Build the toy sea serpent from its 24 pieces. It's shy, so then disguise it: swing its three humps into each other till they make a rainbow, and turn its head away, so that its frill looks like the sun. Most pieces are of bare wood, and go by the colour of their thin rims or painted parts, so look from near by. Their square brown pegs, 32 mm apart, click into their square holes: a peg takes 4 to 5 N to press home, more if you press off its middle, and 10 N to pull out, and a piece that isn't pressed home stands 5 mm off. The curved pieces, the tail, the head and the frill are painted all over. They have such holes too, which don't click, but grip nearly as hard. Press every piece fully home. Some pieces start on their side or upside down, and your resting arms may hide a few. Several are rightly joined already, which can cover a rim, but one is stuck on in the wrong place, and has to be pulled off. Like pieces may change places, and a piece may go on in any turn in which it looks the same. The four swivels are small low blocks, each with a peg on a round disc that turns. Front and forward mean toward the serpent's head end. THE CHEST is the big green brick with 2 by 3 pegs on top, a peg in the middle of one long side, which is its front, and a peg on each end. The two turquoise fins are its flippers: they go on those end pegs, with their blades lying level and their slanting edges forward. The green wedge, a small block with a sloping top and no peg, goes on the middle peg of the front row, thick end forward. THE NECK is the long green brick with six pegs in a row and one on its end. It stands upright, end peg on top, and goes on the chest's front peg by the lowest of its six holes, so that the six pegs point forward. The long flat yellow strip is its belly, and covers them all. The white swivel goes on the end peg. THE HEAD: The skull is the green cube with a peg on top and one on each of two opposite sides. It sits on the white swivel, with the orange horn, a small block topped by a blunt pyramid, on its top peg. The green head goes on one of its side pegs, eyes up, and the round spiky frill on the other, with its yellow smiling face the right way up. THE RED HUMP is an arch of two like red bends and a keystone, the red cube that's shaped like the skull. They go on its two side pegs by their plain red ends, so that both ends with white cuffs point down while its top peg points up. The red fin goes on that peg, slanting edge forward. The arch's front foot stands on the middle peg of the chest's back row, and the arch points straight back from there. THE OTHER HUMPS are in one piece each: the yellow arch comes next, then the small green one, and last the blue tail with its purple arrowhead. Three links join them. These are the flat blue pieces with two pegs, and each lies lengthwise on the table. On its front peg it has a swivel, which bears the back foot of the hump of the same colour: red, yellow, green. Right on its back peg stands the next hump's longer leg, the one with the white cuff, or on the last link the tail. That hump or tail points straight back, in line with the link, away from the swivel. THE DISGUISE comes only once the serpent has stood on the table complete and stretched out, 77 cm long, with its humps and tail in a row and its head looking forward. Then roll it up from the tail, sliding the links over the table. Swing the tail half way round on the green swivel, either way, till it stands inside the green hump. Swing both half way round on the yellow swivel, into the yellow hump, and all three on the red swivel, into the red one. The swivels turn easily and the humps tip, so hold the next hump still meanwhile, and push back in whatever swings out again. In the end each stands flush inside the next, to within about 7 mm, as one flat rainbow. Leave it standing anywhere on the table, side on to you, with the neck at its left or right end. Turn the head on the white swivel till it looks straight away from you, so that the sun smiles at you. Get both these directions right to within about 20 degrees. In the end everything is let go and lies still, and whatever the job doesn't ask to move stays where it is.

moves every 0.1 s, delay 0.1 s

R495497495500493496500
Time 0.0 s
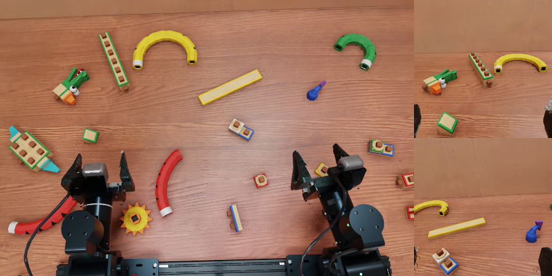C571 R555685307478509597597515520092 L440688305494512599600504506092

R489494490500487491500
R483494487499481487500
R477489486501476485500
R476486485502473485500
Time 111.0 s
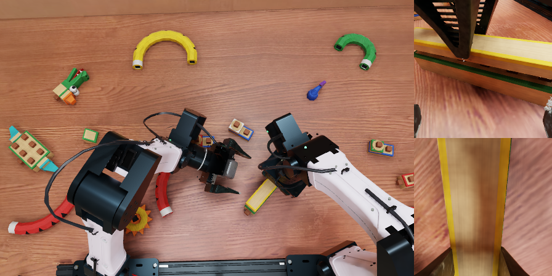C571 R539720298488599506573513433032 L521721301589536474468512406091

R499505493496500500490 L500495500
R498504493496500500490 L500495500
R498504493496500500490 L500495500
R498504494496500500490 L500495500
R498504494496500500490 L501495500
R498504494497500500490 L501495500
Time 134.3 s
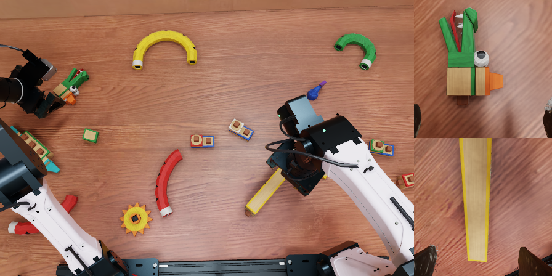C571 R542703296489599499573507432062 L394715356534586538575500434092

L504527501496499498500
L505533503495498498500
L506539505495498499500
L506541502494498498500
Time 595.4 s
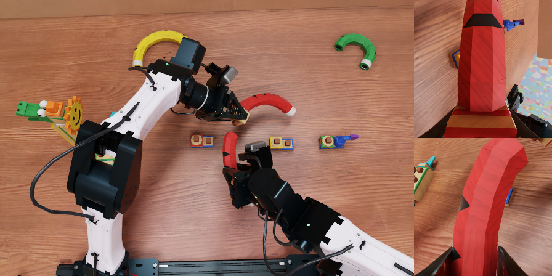C571 R510702300448560561585540534031 L519700331582555483552417479031

R501499501 L506489488499503495490
R501499501 L505489488498504495490
R501499501 L505489487498504496490
L505489487498503496490
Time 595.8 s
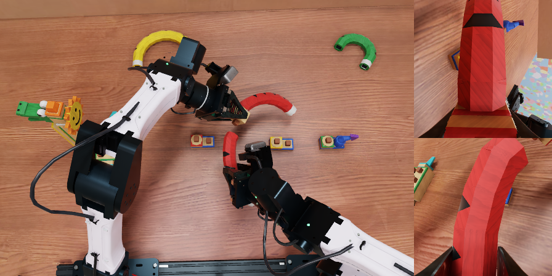C571 R510701300448560561585540534031 L519700331582555483551417479031

L506489488499503495490
L506489488499503495490
L505489488498503495490
L505490487498503496490
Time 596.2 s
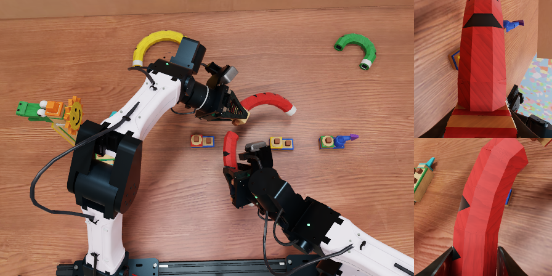C571 R510701300448559561585540534031 L519700331582555483551417479031

L505489487498504496490
L505489487498503496490
L508488490498503494490
L510488494498503492490
L509487489497503492490
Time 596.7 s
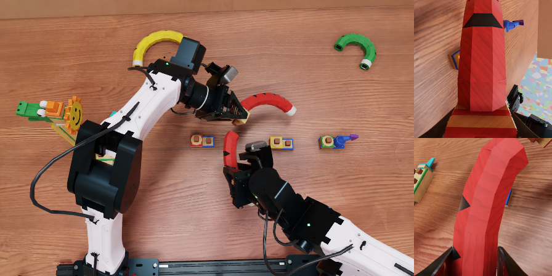C571 R510701300448559561585540534031 L519699332582554483551416479031

L507487484497503493490
L505489480496504495490
L503489476496504495490
L502489474496504496490
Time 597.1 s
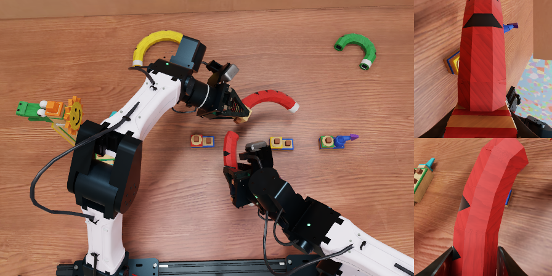C571 R510701300448559561585540534031 L520699332584552484549415478031

L502489476496504496490
L503488479497504495490
L502492482498503497490
L501496483498502499490
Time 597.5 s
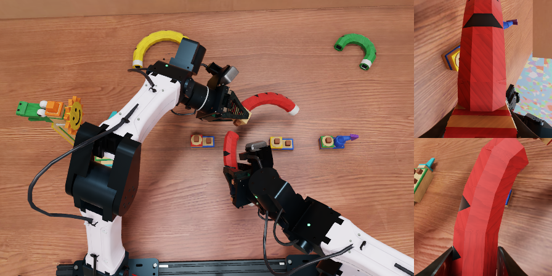C571 R510701300448559561585540534031 L519698330584552483549415479031

L501496484498502500490
L501495485
L502494485498502499490
L502493484498503498490
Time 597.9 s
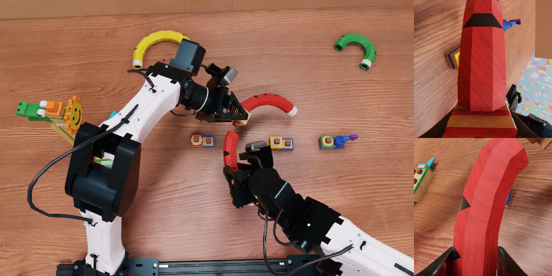C571 R510701300448559561585540534031 L519699330583554484550416479031

L502493484498503498490
L503492484498503498490
L503492484498503498490
L503492484498503498490
L503492484498503497490
L502492484498503497490
L502493486498502497490
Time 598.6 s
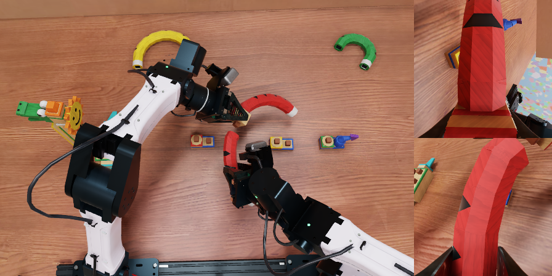C571 R510701300448559561585540534031 L519699330582554484551416478031

L502494487498502498490
L502495488498502498490
L502495489498502497490
L501494489498502497490
L501494489498502498490
L501494489498502497490
L502495489498502497490
L502495489498502497490
L501495489498502497490
L501495489498502498490
L501495489498502497490
L502493488497503496490
L503491487495504495490
L502491484495505495490
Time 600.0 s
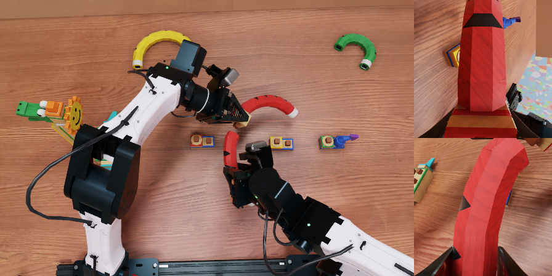C571 R510701300448559561585540534030 L519699328582554482551416480031

L502490485497505495490
L503490486499505496490
L503490489499504496490
L503490491500504496490
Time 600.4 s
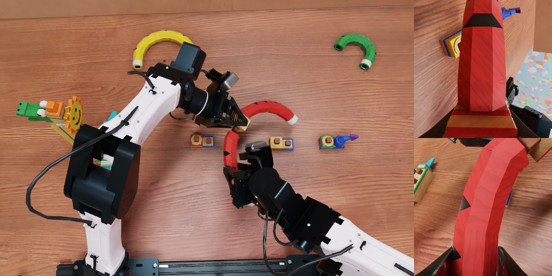C571 R510701300448559561585540534030 L519699326582553479550416482031

L503492493501503497490
L502494495502502498490
L502494495502502498490
L503493495501502498490
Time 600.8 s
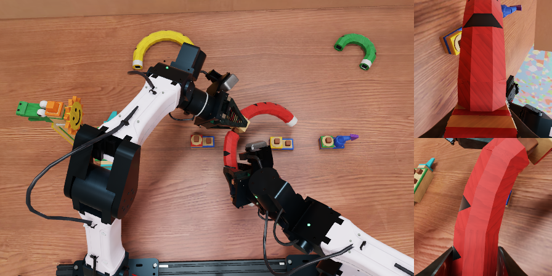C571 R510701300448559561585540534030 L518699325582554478550416482031

L503493495501502498490
L503493495501502498490
L503493495501502498490
L503492495501502497490
L503492495501502497490
L503492495501502497490
L503492495501502497490
L503492495501502497490
L503492495501502497490
L503492495501502497490
L503493495501502497490
L502495496
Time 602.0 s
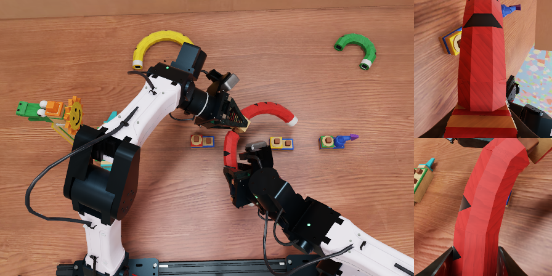C571 R510701300448559561585540534030 L519697325582553478550416480031

L501499497
L500501498
L500502498
L500502498
L500502498
L500502498
L500502498
L499502498
L499502498
L499502499
L499502499
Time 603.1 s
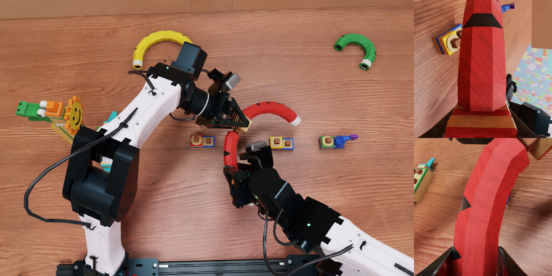C571 R510701300448559561585540534030 L519697325582552478548415479031

L499502499
R500499501 L500501499
R500498502500500502490 L500500500
R499498501
R498498500
R498499499
R498499499
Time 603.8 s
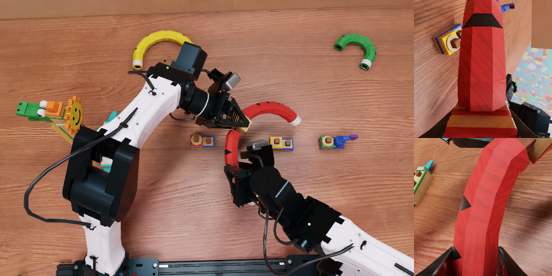C571 R511701301448559562585540533030 L519697325582552478548415479031

R498499499
R498499499
R498499499
R498499499
hold
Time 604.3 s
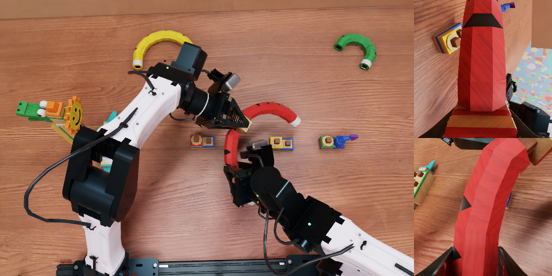C571 R511701301447559562585541533030 L519697324582552477548415479031

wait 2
R501500501500501500490
R503500502501502499490
R502500502500501499490
R502500502
R503500503500500500490
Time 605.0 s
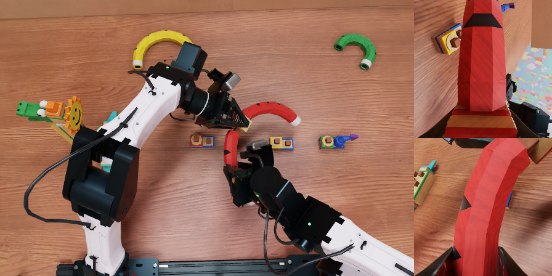C571 R511701301447558562585541533030 L519696325582552478548415479031

R503500504
R502500503
R503501504
R503501503
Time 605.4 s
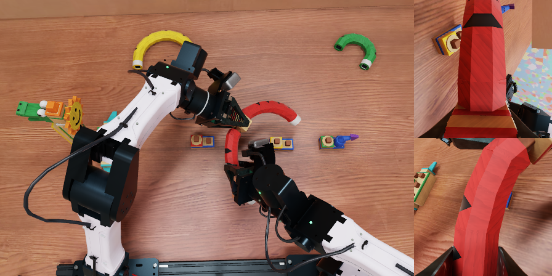C571 R511700302446558561584543533030 L519696325582553478549415479031

R503501503
R503501503
R503501503
R503501503
R503501503
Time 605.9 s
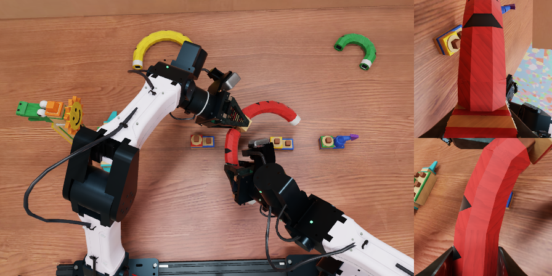C571 R511700302446558560584543534030 L519696325582553478549415479031

R503501503
R503501503
R502501503
R502501502
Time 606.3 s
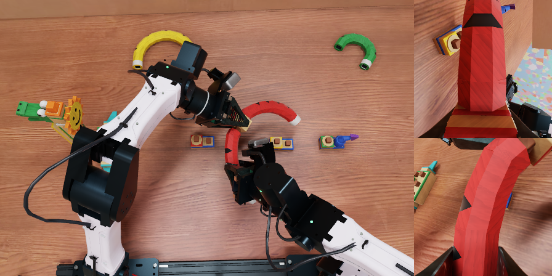C571 R511700302446558560584542534030 L519696325582553478549415479031

R502501502
R502501502
R502501502
R502501502
R502501502
R502501502
R502501502
R504500505
R505500507500502500490 L500500499
R509500511501505500490 L500501496498500500490
R512501514501507499490 L499502493497501501490
R517502517501510497490 L499504489495501501490
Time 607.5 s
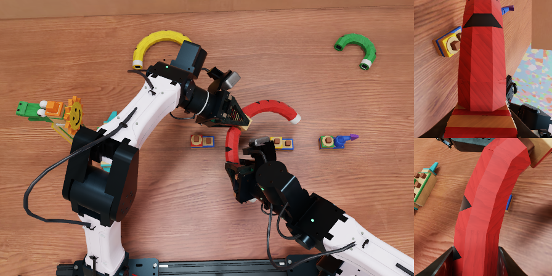C571 R511700303445558560583543535030 L519696325583552479548415478031

R523502521502513496490 L499505487494501501490
R527502525503517496490 L500504484493502501490
R532502528504521495490 L500504481492502501490
R537502531504525494490 L501504479491502501490
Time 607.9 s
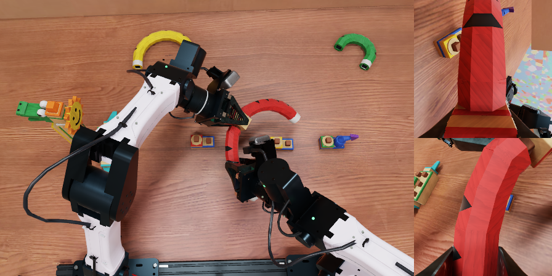C571 R511700303444558559582543537030 L519696326583552479548415478031

R543501534505528493490 L501504476490503501490
R542500534504527494490 L501504476491504500490
R542500533503526494490 L502503476492504499490
R543500533505526493490 L502503476491505500490
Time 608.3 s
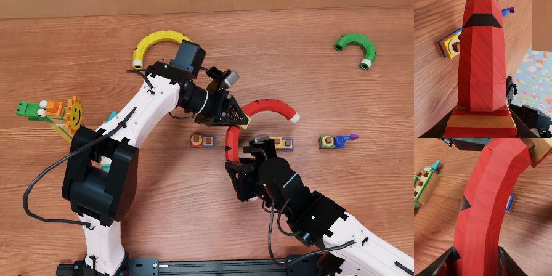C571 R511700303443558558582544537030 L519696326583553479549415479031

R543501534507526492490 L501504476490505501490
R542501533508528491490 L502504477489504502490
R542502533508530491490 L502505477489503502490
R541501533507531492490 L502505477490501501490
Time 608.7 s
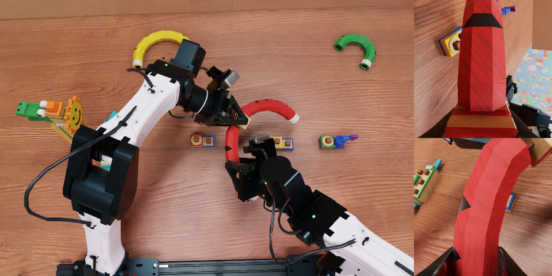C571 R511700303442558558582543538030 L519696326582553478549415479031

R540501532506532493490 L502505477491500500490
R539500529504529495490 L501505478493500500490
R538496529503528497490 L499502478493501500490
R538494530505526497490 L499499478493502502490
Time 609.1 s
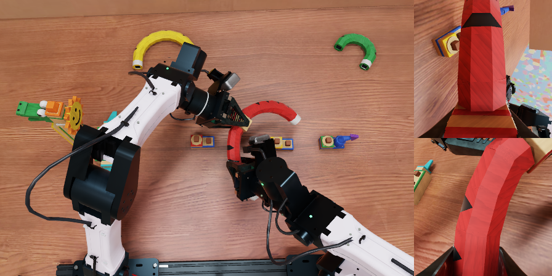C571 R512702304446560560584541535030 L520698325583550478547414481031

R538494530506526496490 L499499479493503503490
R531494525505521497490 L499497484495503502490
R525494521504518498490 L500496488497502501490
R522494518504515499490 L501496491499502500490
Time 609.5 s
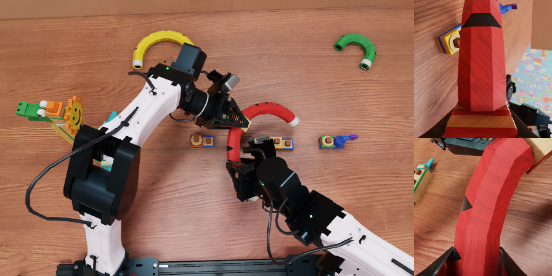C571 R512702304445559559584541536030 L519698325583552477548415481031

R522495518504515498490 L501496491
R518495515503513499490 L501496492
R515495513503511499490 L501496494500501500490
R513495511502510500490 L501496495
R511495510502509500490 L501496496501501500490
R508495508502507500490 L501496498
R506495506501506501490 L501495499502501500490
R504495505501505501490 L501495500
R505495505501505501490 L501495500
R505495505501505501490 L501495500
R505495505501505501490 L501495500
R505495505501505501490 L501495500
R505496505501505501490 L500496500
R504497505501504501490 L500497499
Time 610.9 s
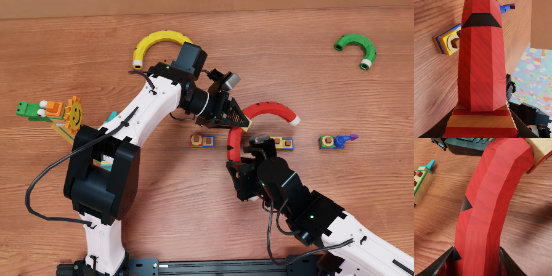C571 R512701304446559560584541536030 L519697325583552477548415480031

R504498504500504501490
R504498504500504501490
R504498504500504501490
R504498504500504501490
R504498504500504501490
R504498504500504501490
R504498504500504501490
R504498504500504500490
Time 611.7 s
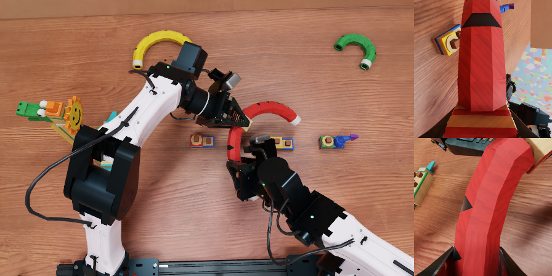C571 R512701304445558560584542535030 L520697325583552477548415479031

R504498504501503500490
R504498504501503500490
R504499504501503499490
R503499504 L500500499
R503500503501502499490 L500500499499500500490
R508500507501505499490 L500501496498500500490
R512500511502508498490 L500502493497501500490
R518500516502511497490 L500502489495501500490
R524501520503515496490 L500502486494501500490
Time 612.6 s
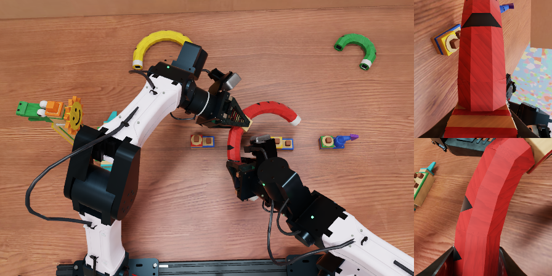C571 R512701304445558560583543535030 L520697325583552477548415479031

R529501524504519494490 L500502484492501500490
R535502528505522493490 L500502481491502500490
R540502531505525492490 L500501478490502500490
R544502533506528491490 L501501476489502500490
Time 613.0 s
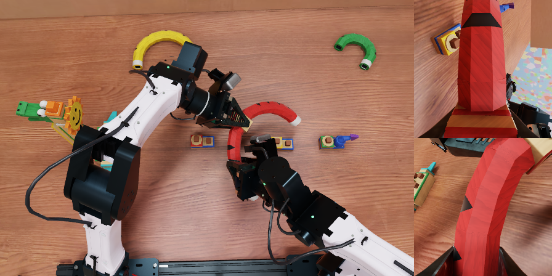C571 R512701304445558559583543535030 L520697325582552477548415479031

R544502533505527492490 L501501477490503499490
R544501533504526493490 L501500477491503498490
R545502533505525492490 L501501477489504499490
R545503533507525490490 L501501477488504500490
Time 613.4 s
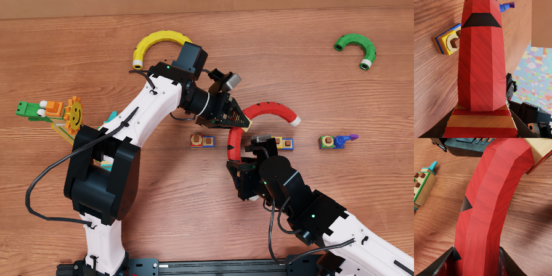C571 R512701304443558558582545535030 L519697325582552477548415479031

R545503533508528489490 L502500478488503500490
R546506534509530487490 L502502478487502499490
R545506534508531487490 L503503477487500498490
R545505533507532488490 L503503477488499498490
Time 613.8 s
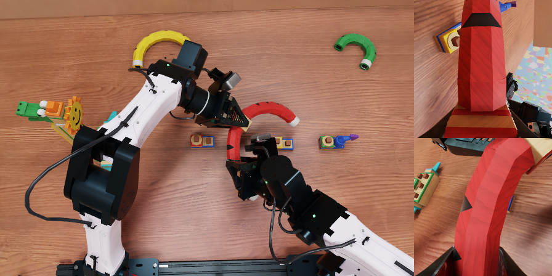C571 R512700304443557559582545535030 L519696325581553477549416479031

R545504533506530489490 L502503476489500497490
R544501533504529492490 L502501476489500497490
R545501533505528491490 L502501476488502499490
R545501534507527491490 L502501477487503500490
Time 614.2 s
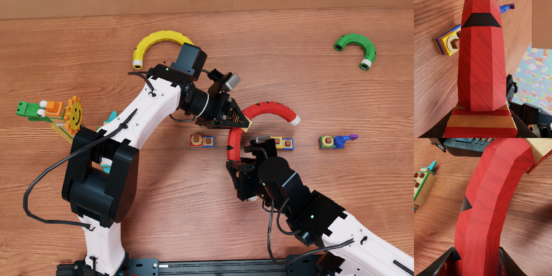C571 R512701304445559559583544535030 L519697324583552478548415478031

R536500528506523493490 L502499483490502500490
R531501524505519493490 L503499488492502498490
R526501521504516494490 L503500490493501498490
R526502521504516494490 L503501490493501498490
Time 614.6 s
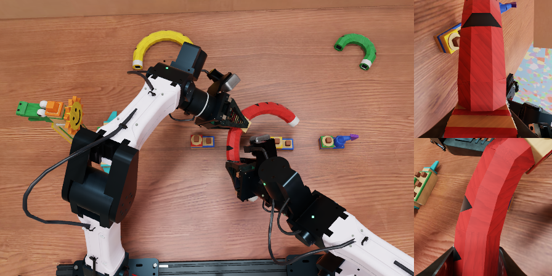C571 R512701303443558559582545535030 L519696324582553478549416478031

R522502518504514494490 L503501492493501498490
R519502515503512495490 L503501494494501498490
R517502514503510495490 L503501495495501498490
R514502512503509496490 L503502496495501498490
R512502510502507496490 L503502498496500498490
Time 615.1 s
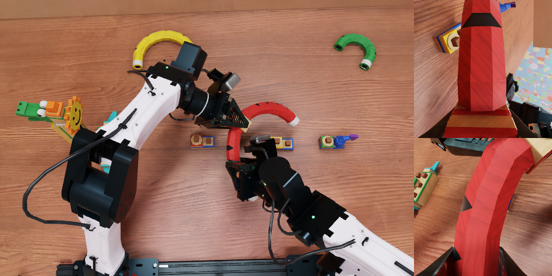C571 R512700303443558559582545535030 L519696324582553478549416478031

R510502509502506496490 L503502499497500498490
R507502507502504497490 L503502500497500498490
R507502507502504497490 L503502500497500498490
R507502507502504497490 L503502500497500498490
R507502507502504497490 L503502500497500498490
R507502506501504497490 L503502500497500498490
R507502507501504497490 L503502500497500498490
R507502507502504497490 L503502500497500498490
R507502507502504497490 L503502500497500498490
R507502507502504497490 L503502500497500498490
R507502507501504497490 L503502500497500498490
R507502507501504497490 L503502500497500498490
R507502507502504497490 L503502500497500498490
R507502506502504497490 L503502500497500498490
R507502506502504497490 L503502500497500498490
R507502507502504497490 L503502500497500498490
R503501503501502498490 L502501500498500499490
R500500500500500500490 L500500500500500500490
R500500500500500500532
R500500500500500500532
R500500500500499500526
R491500492499493501500 L501500505
R490500491499492501500 L500500505
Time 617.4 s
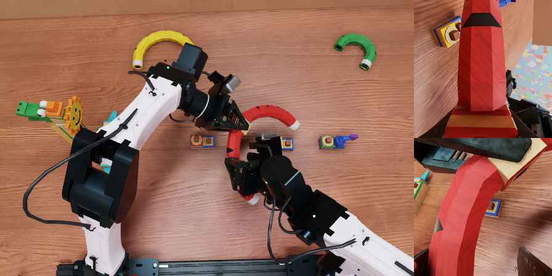C571 R514700306448558563585544529060 L519696323581553476549415480031

R490500491499492501500 L500500505
R489500490499492501500 L500500505
R496491484499492501500 L500501505
R502481477500492502500 L500500505
R503467475501492503500 L499501505
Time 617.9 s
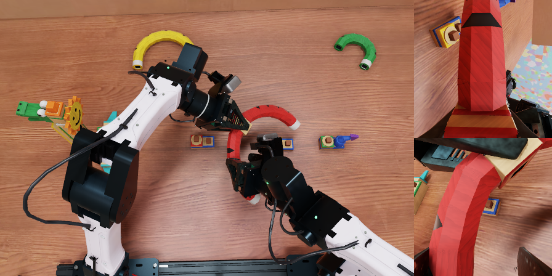C571 R516699304449558563585543529061 L519696322581553475549415480031

R500458479503492504500 L498501505
R497453482503491505500 L498501505
R493462485503491505500 L499501505
R494463484502491503532 L499501505
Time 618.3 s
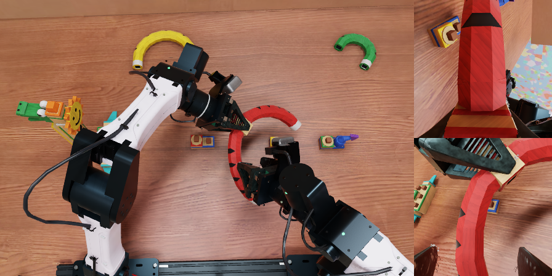C571 R521688300449556565585544529061 L519696322581552475549415480031

R496464481500491501532 L498501506
R495459482500491502516 L498501506
R494463483501490503500 L493499507505501502490
R494474483500490503500 L489497509508504503490
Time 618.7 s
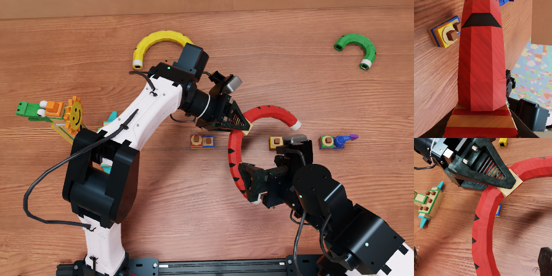C571 R524676297449555566585544529091 L519696322581553475549415480031

R495483481500490502500 L486494512512507504490
R495484481500490502500 L485493519517508503490
R486500488500489499500 L480500519517508504490
R476517494499488495500 L477507515516509506490
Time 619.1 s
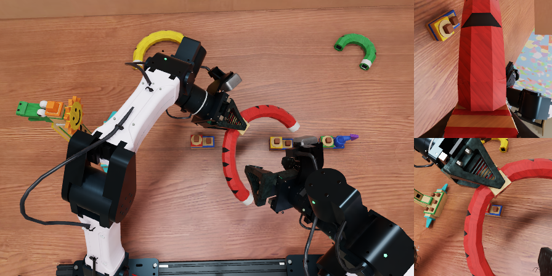C571 R526673294449554567585545529091 L516691321578556473548418470031

R471532497499488492500 L475510513515510508490
R475541495496488490500 L480512514513508507490
R473544497498488488500 L479510515513509507490
R467539500502487488500 L476509513513509508490
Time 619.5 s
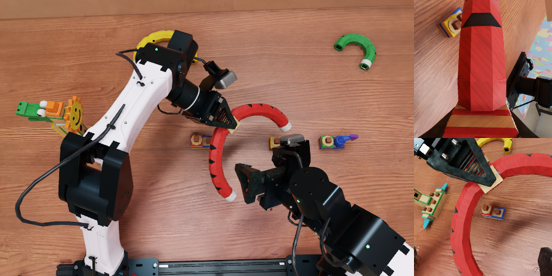C571 R520678298450555567586540532091 L510688322573563472548425455031

R462542501504486487500 L473507513514510508490
R474537496502488488500 L478510513512507507490
R478536494501489488500 L480507512512507507490
R475532496503488489500 L479504510512507507490
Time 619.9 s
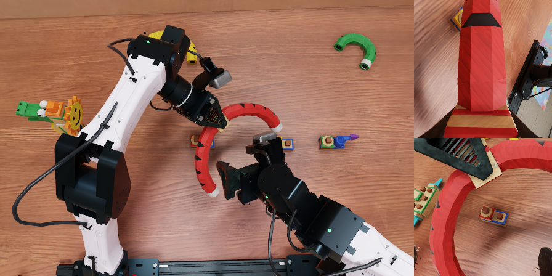C571 R513685302451554568587533536091 L505688322568568473547431444031

R470537497503487488500 L477499510513508507490
R471542496502487486500 L475495511514508507490
R468541497503486486500 L473493511516509507490
R464539500505486486500 L471493510517510508490
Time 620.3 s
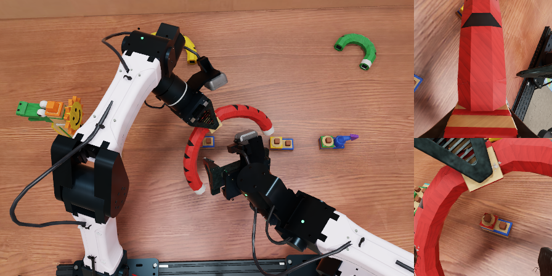C571 R504691307452552571588524541091 L500687322562574473544439434031

R461539500505486485500 L469493509518511509490
R471532495503487487500 L476495510515508507490
R468524497504487489500 L475497509514509508490
R460516502507487492500 L473498507514509508490
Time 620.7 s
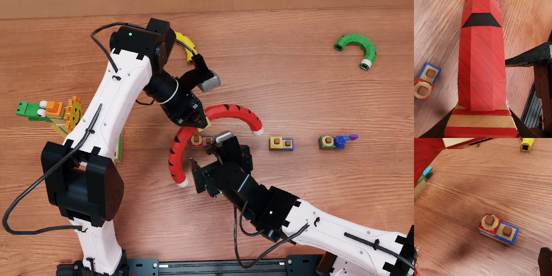C571 R498700310455553572588514545092 L495685322557579476540448424031

R452521504508486490500 L469498506515510509490
R461518499505487491500 L474498506513507508490
R478515491502488492500 L469501502513510510490
R490511484500489494500 L462506498514513512490
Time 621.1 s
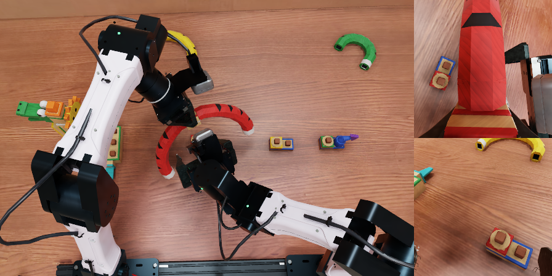C571 R490705314457551575588504548092 L489682322551584482533462414031

R490509483499489496500 L455505499516515514490
R490510483498489496500 L453501501518516515490
R489510483498489496500 L453498503519517516490
R489510483498489496500 L453498502518518516490
